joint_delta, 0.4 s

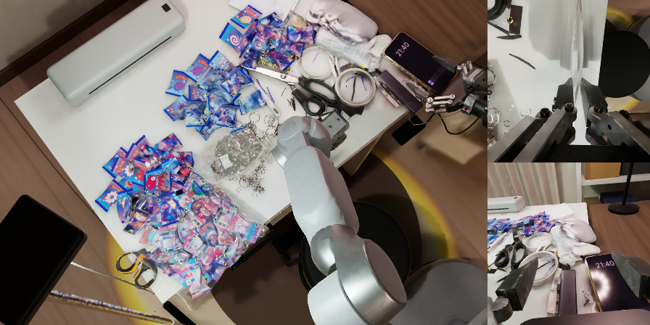R joints -64 46 21 131 56 -34 34, 538 -214 117, 94 13 -32, 14 -99 0, 88. L joints -63 -77 121 -82 -83 14 44, 532 78 30, 1 -26 -97, -100 -4 0, 11. Camera 344 435 1347, 21 -16 -96, -62 -79 0

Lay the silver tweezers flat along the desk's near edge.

L529520466509549508508489
